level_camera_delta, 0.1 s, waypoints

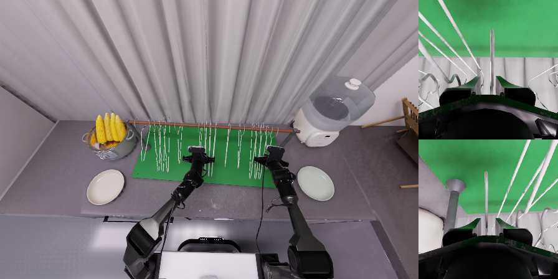R 318 713 341, 14 67 73, -98 0 19, 20. L -52 710 367, 5 53 85, -100 1 5, 21. Camera 865, 0 85 53, 100 0 0

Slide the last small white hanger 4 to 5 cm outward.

R503497500501502499480 L497502501499499500479
